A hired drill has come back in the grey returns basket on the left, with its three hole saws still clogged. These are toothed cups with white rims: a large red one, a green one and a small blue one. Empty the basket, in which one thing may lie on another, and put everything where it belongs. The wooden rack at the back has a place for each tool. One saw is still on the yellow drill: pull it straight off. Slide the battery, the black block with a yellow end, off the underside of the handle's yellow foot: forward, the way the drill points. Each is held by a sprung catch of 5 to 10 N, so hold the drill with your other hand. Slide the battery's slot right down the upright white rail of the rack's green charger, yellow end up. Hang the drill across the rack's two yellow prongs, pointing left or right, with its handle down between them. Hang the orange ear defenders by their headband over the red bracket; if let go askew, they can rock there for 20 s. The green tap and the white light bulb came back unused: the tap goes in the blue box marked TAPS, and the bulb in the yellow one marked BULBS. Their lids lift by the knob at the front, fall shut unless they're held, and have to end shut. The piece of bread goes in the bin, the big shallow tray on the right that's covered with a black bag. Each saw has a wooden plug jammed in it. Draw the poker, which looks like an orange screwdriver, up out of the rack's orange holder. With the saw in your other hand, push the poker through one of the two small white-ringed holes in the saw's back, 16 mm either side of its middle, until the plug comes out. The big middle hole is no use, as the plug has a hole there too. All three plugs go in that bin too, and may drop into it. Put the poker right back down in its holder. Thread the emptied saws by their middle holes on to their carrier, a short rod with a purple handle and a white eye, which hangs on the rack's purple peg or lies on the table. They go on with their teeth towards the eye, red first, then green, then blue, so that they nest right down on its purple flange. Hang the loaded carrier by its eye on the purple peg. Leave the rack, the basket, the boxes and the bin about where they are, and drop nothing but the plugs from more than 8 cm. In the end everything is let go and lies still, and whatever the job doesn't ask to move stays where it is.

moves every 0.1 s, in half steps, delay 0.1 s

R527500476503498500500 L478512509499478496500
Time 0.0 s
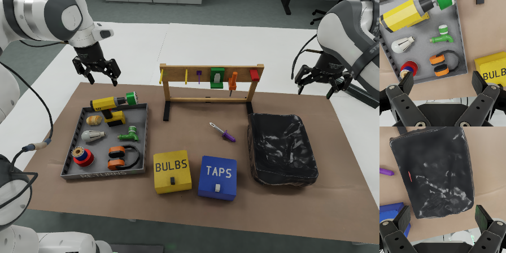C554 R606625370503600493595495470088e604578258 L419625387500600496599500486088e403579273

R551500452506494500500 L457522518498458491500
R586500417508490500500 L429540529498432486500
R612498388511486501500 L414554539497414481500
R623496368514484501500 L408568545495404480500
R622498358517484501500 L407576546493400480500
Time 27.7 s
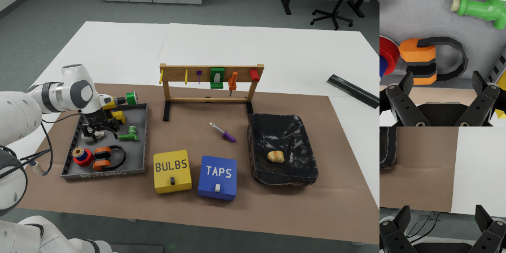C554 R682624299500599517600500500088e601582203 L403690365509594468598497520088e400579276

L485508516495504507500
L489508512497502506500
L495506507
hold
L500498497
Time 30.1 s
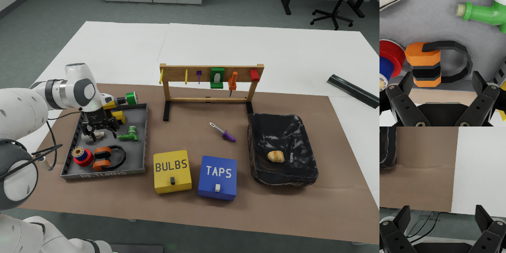C554 R682624299500599517600500500088e601582203 L401691366506594466598500519087e402580278

L530522470500498500460
L539528460503498500461
L545530454503496500476
L547530450503496500484
L539532457
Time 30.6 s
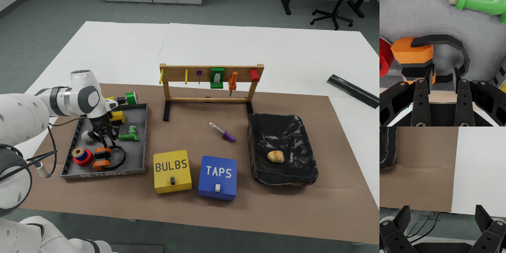C554 R682624299500599517600500500088e601582203 L407696360506594466598500518030e401579275

L532534463
L518540475
L511546485
L508548490
L507548496
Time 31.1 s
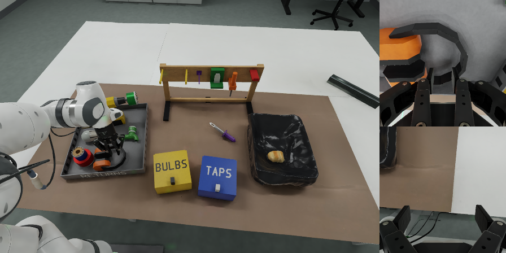C554 R682624299500599517600500500088e601582203 L410703354507594467598499518031e400579273

L507544499
L507540505
L507532507
L507524510
L506520513
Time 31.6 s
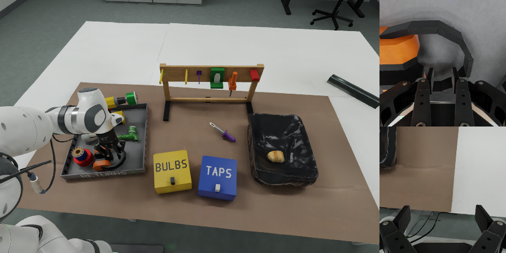C554 R682624299500599517600500500088e601582203 L410707352506594468598499518031e400579273

L508518515
L518518516
L529518520
L540516521
L548514524
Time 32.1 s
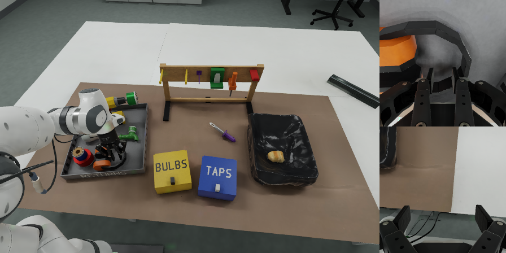C554 R682624299500599517600500500088e601582203 L413708352507594468598499518031e401579274

L554510527497496503500
L554510527497494503500
L548512524496494504500
L541514522496496504500
L529514520494496503500
